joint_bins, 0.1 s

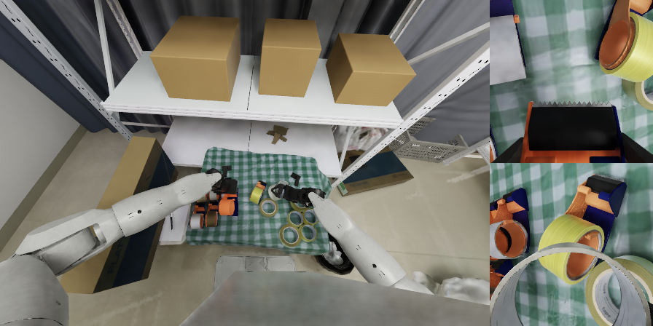R joints 5 -29 26 94 -80 -39 -15, 466 -109 192, 39 57 -72, -5 -77 -63, 81. L joints 33 48 -73 -95 110 35 -40, 469 136 211, 14 -27 -95, -10 -96 26, 57. Torso joints -315. Base. Camera 161 60 1007, 51 1 -86, 0 -100 -1

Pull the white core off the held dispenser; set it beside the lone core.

123 125 133 126 126 129 125 211 128 128 128 128 128 128 128 113 128 128 128 128
